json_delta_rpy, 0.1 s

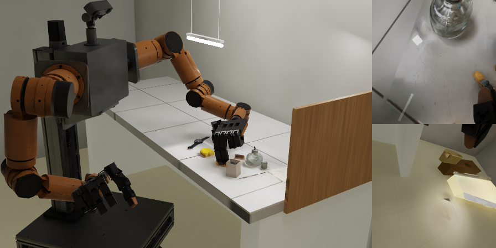R 335 -547 119, 77 0 -64, 1 100 0, 150, tips -94 -46 167, -184 -207 115, -160 -231 111, -37 -90 42, -19 -109 35. L 487 137 36, 0 1 -100, 57 -82 0, 69, tips -95 70 152, -117 142 155, -92 160 152, -37 91 43, -18 109 36. Camera 949 -1612 854, -33 88 -34, 94 35 0

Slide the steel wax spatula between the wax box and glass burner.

{"left": {"position": {"x": -4.5, "y": -2.4, "z": 14.0}, "rotation": {"roll": -0.3, "pitch": -0.1, "yaw": 0.0}, "grip": 0.53, "thumb": {"thumb_x": 0.0, "thumb_y": -1.0, "thumb_z": 0.8}, "index": {"index_x": -2.8, "index_y": 3.2, "index_z": -0.6}, "middle": {"middle_x": -2.9, "middle_y": 3.5, "middle_z": -0.6}}}
